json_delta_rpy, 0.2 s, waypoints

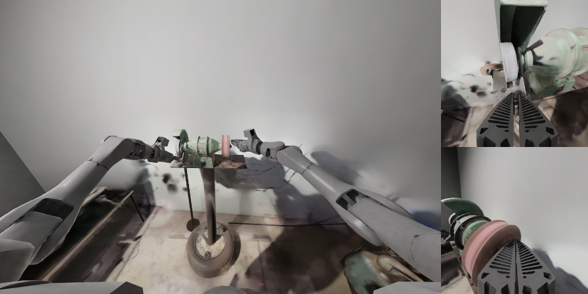R 694 -54 170, 82 54 -18, 57 -81 13, 0. L 623 312 75, 78 -23 -59, -28 -96 0, 10. Base. Camera -111 23 490, 91 1 -41, 0 -100 0

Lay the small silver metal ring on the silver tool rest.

{"right": {"position": {"x": 0.6, "y": -0.1, "z": -0.1}}, "left": {"position": {"x": 1.0, "y": 2.7, "z": 1.6}, "rotation": {"roll": 0.1, "pitch": -0.1, "yaw": 0.1}, "grip": 0.06}, "base": {"forward": -0.3, "left": -0.2, "turn_left": 0.0}}
